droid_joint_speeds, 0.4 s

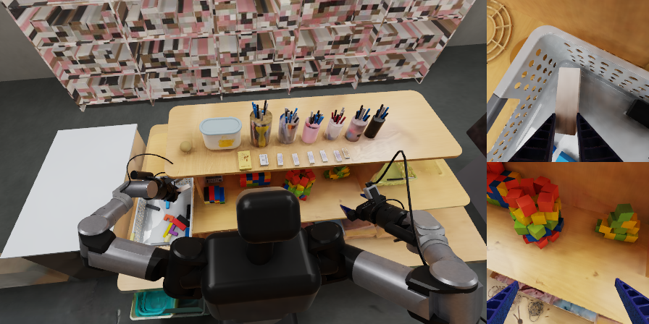R joints 112 -63 -77 -131 -3 -33 -9, 240 -419 204, 75 30 -59, 37 -93 0, 103. L joints 111 125 99 -100 114 32 141, 444 323 62, 42 -36 -83, -84 -50 -21, 24. Camera -180 44 1151, 57 -4 -82, -10 -100 -2

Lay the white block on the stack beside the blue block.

[0.00, 0.00, 0.00, 0.00, 0.00, 0.00, 0.00, 0.00, -0.35, -0.51, -0.08, -1.09, -1.48, 0.34, -1.85, 1.00]
